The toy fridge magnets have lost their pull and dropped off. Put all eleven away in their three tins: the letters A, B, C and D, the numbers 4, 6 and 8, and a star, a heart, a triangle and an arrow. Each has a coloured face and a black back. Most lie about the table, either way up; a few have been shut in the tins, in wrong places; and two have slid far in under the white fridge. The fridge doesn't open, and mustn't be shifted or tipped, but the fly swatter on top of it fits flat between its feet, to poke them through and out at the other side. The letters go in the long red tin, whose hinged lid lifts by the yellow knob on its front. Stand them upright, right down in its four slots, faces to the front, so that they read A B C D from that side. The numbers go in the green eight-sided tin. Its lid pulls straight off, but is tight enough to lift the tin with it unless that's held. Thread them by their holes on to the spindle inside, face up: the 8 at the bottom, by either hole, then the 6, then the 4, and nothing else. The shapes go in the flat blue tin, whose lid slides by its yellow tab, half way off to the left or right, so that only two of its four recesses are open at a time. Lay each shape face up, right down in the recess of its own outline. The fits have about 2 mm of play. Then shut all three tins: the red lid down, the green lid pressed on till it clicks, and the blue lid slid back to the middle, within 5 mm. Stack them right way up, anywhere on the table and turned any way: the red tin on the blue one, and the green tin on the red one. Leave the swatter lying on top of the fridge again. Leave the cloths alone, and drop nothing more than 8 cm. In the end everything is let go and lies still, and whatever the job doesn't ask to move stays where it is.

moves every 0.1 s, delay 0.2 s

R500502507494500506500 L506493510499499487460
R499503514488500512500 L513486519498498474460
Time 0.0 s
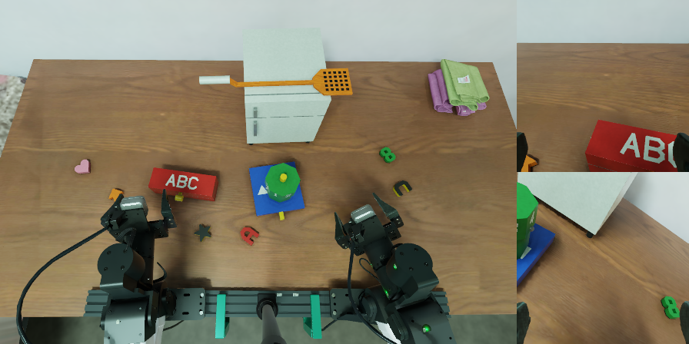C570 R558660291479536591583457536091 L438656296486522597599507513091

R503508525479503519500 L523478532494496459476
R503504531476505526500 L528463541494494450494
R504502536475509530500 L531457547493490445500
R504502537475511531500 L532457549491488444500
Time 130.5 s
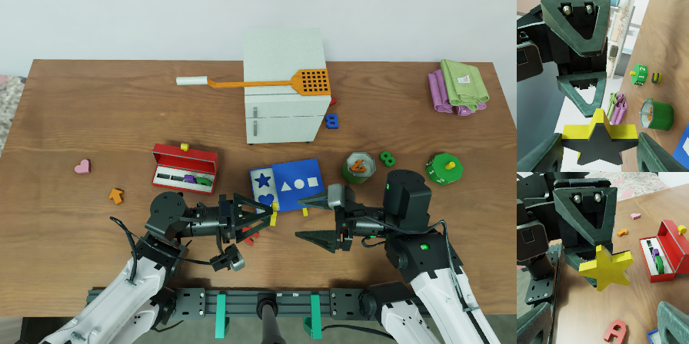C570 R521640279403522512516521596064 L509641280600505507497598479046

L500497501
L500497501
L501497502
L501497502
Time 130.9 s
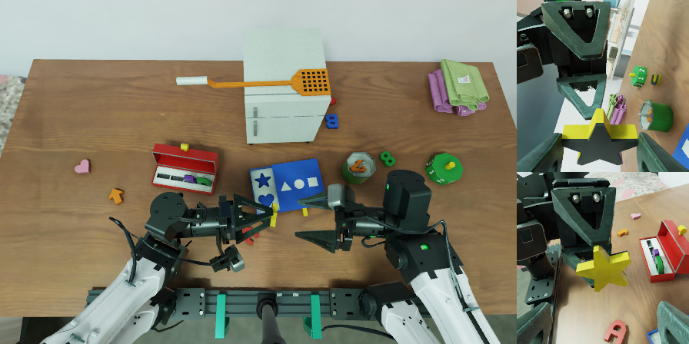C570 R521640279403522512516521596064 L509641279600505506496598479046

L500497502
L500498502
hold
hold
hold
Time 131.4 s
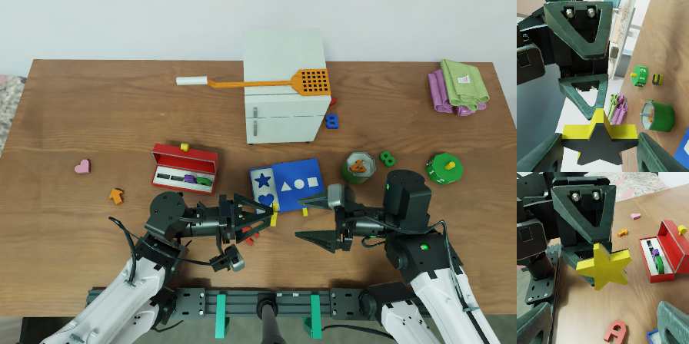C570 R521640279403522512516521596064 L509641280600505506497598480046

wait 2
R497503500498501500500
R493505501495501500500
R488507501493501499500
R485508503492502499500
R484508504493502499500
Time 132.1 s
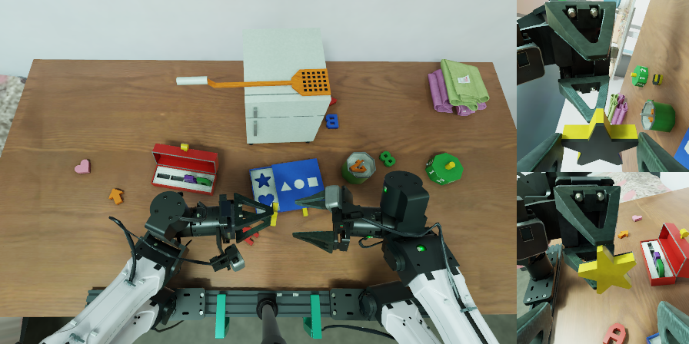C570 R518640278403521510514519597064 L509641280600505506497598480046

R485508505493503499500
R487508505493503498500
R488508505494504498500
R491505506497503499500
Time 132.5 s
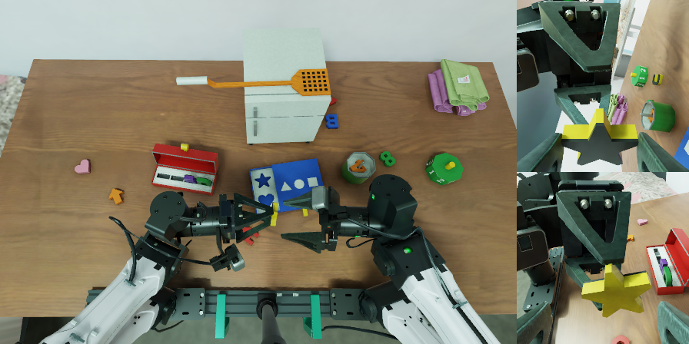C570 R513641278402520508512519597064 L509641280600505506497598480046

R493504506497503499500
R497503505497503499500
R499503504498502499500
R500503504498502499500
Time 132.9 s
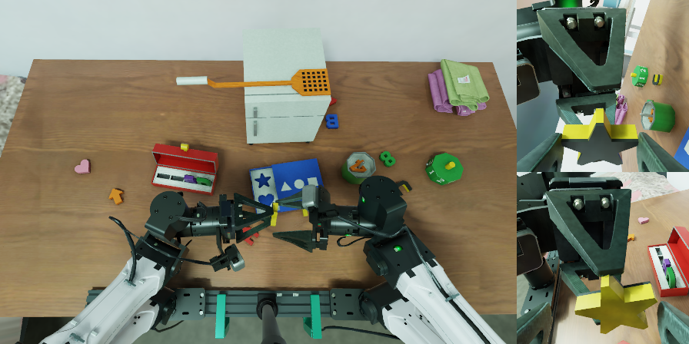C570 R510642279403521509513521597064 L509641280600505506497598480046

R500502503
R500502503
R500502503
R500502502
